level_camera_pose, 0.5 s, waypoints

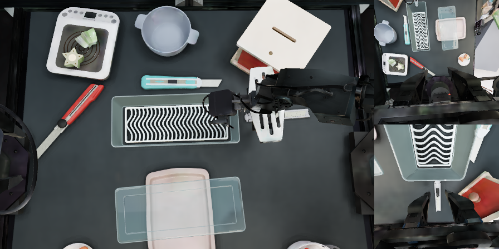R 157 651 130, 1 100 0, -8 0 100, 39. L -250 415 22, 41 91 0, 2 -1 -100, 54. Camera 697, -1 99 16, 100 1 0
R539663282501600500492500600039 L438604256541591500502499400054

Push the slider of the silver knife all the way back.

R542667283500600500465500594013 L438604255
